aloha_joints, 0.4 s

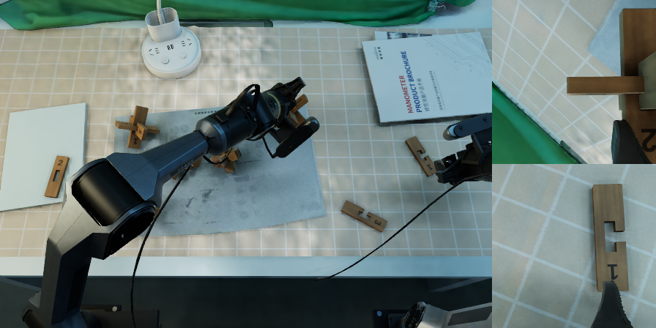R joints -31 94 -47 39 36 -83, 321 -396 68, 44 15 -89, 38 -92 3, 45. L joints -48 123 -97 27 34 81, 432 -60 90, 57 -26 -78, -42 73 -54, 24. Camera -21 -4 855, 38 1 -92, 2 -100 0
[-0.834, 2.149, -1.688, 0.476, 0.586, 1.421, 0.25, -0.534, 1.638, -0.821, 0.674, 0.625, -1.457, 0.45]

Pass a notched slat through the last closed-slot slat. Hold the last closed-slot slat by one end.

[-0.828, 2.159, -1.682, 0.495, 0.552, 1.382, 0.00, -0.516, 1.693, -0.788, 0.717, 0.604, -1.531, 0.45]
